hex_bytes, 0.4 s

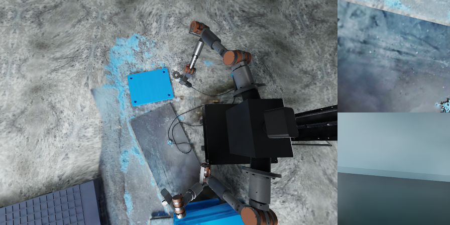R 138 1386 646, -30 94 15, 44 0 90, 56. L -14 1137 -378, -30 96 1, -59 -19 78, 72. Camera 1497, 0 98 21, 100 0 0

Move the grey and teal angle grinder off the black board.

8C08EE8477B67F58C2C8580080080080080080002E
